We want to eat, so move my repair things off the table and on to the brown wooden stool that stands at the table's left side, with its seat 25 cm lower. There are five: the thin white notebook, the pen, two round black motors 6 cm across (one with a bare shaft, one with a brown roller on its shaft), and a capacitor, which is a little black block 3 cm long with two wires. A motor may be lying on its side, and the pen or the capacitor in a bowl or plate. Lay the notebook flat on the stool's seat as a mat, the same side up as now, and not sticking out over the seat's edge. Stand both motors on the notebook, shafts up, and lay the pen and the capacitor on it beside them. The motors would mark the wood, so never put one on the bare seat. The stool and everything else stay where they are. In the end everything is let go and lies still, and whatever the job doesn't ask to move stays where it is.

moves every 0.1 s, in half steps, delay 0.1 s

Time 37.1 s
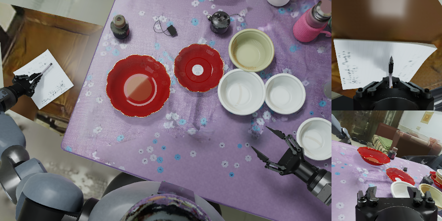C580 R563766280431534563553464577068e603718146 L377857351534570563427478564008e409757248

L502510499
L501504497
hold
hold
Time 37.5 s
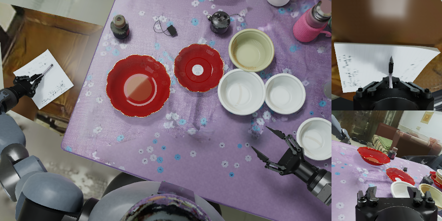C580 R563766280431534563553464577068e603718146 L378859351534570563427478564008e408756250

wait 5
L500504500
L500508500
L499504503500500500514
L499500503500500500510
L499498503500500500508
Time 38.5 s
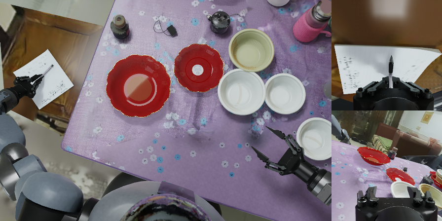C580 R563766280431534563553464577068e603718146 L378860351534570562427478564012e408756250

hold
hold
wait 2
L496482495
L497464488502502504500
